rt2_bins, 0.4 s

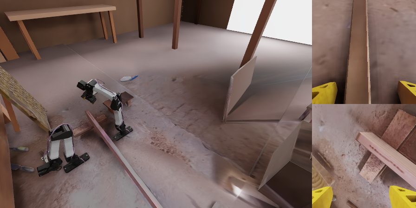R 282 -90 343, 50 10 -86, -74 -46 -48, 63. L 133 385 12, 79 14 -60, 18 -98 1, 67. Camera -929 185 1176, 57 -53 -63, -68 -73 0

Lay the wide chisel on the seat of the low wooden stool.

0 128 128 128 128 128 128 81 129 134 162 128 129 134 71
